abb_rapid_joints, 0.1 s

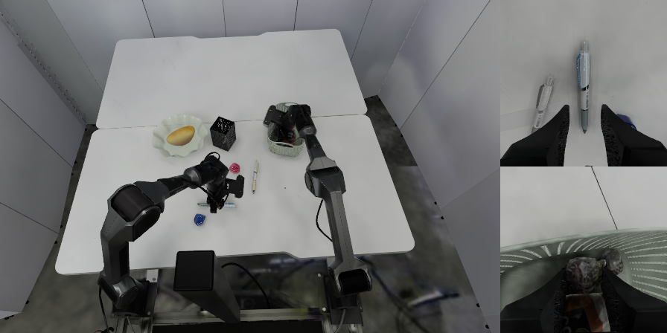R joints 9 158 -149 9 61 -63, 605 -170 41, 39 22 -89, 88 -37 30, 35. L joints -43 116 -79 6 58 49, 293 68 53, 2 9 -100, -100 8 -1, 33. Camera -124 -49 963, 52 0 -86, -2 -100 -1
T_ROB_R: MoveAbsJ [8.9,157.8,-149.3,8.7,61.1,-63.3], vmax, fine, tool0;
T_ROB_R: g_MoveTo 35.4;
T_ROB_L: MoveAbsJ [-43.1,115.9,-78.6,6.5,58.4,48.9], vmax, fine, tool0;
T_ROB_L: g_MoveTo 33.0;

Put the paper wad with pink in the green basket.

T_ROB_R: MoveAbsJ [9.0,159.2,-152.0,8.7,62.2,-62.6], vmax, fine, tool0;
T_ROB_R: g_MoveTo 48.2;
T_ROB_L: g_MoveTo 31.9;
